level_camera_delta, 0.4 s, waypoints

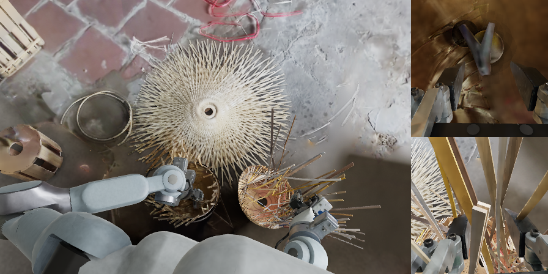R 317 954 146, 28 74 61, 72 26 -64, 37. L -42 1091 151, 20 98 -2, 97 -20 -13, 49. Camera 1187, 0 94 34, 100 0 0

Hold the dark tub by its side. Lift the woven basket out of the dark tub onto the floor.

R428500519490464492499 L468387516497492498501
